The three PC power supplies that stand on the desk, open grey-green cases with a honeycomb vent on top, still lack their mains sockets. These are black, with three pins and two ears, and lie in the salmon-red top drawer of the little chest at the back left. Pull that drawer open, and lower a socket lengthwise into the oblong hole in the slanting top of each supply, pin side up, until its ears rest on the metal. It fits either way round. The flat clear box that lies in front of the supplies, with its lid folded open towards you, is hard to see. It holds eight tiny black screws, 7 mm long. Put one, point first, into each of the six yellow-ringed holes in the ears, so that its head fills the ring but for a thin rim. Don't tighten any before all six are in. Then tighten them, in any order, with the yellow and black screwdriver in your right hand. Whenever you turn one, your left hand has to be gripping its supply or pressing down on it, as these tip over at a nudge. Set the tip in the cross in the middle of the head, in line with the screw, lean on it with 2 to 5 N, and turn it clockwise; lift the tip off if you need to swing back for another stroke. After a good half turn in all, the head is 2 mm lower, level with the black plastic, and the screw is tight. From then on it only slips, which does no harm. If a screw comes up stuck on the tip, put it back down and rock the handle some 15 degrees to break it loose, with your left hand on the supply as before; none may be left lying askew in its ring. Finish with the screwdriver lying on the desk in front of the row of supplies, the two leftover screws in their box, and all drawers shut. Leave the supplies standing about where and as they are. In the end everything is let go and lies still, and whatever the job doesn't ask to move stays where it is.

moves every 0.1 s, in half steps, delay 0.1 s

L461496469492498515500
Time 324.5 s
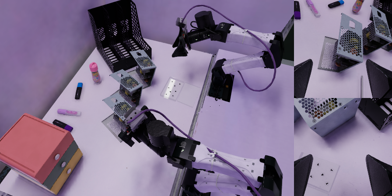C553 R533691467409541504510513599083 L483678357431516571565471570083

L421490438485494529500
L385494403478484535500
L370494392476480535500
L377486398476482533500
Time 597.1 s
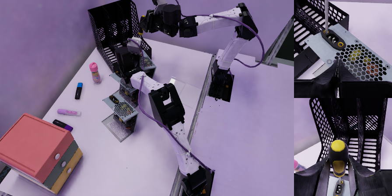C553 R494659483431508572572522566026 L490695462528521594596501471000

R526450503500506508490 L501496498
R538430502502506514490 L502496499
R548412502501504520490 L502494499
R542416501501504520490 L501494498
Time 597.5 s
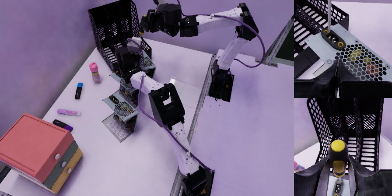C553 R497657483432507573572524565026 L490695462528521594596501471000

R529434500501504518490 L502494499
R515462500501504510490 L502494499
R506480498502504506490 L502494499
R500500500500500500490 L501494498
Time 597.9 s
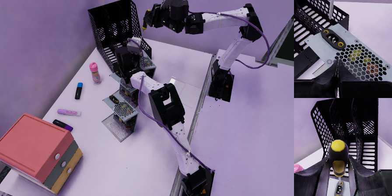C553 R500652483432504574572527564026 L490695462528521594596501471000

L501494498
L502494499
L502494499
L502494499
L502494499
L502494499
L502494499
L502494499
L502494499
L501494498
L502494499
R474490472511468495490 L502494499
R448482444522434488490 L502494499
R456476423531400498490 L502494499
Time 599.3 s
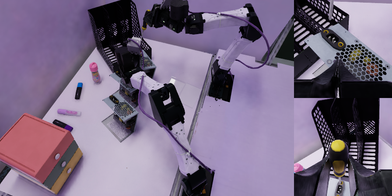C553 R497652481426504567566525571026 L490695462528521594596501471000

R477466413536380511490 L502494499
R506466415535372522490 L501494498
R524450411535368530490 L502494499
R529446409535366532490 L502494499
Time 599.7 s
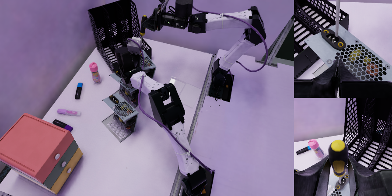C553 R496655476403500525525518595026 L490695462528521594596501471000

R536456410539364531490 L502494499
R534474427538372527490 L502494499
R527494447539380521490 L501494498
R512510474526422512490 L501494498
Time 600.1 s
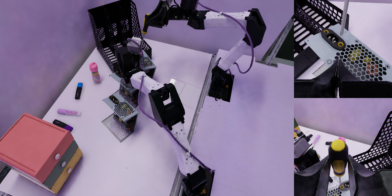C553 R499652472403490479478509597026 L490695462528521594596501471000

R502504491515462508490 L502494499
R503478489512486513490 L502494499
R504472491510494514490 L502494499
R501480496506498509490 L502494499
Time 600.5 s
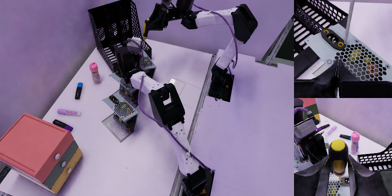C553 R499658472410491458457505590026 L490695462528521594596501471000

R501488496503498505490 L502494499
R499490498 L502494499
R499490498 L502494499
R499492498 L502494499
R499492498 L501494498
R499492498 L502494499
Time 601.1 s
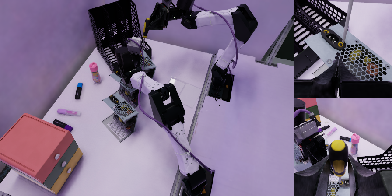C553 R499657472410490457456503590026 L490695462528521594596501471000

R499492498 L502494499
R499494498 L502494499
R500494500 L502494499
R500496500 L502494499
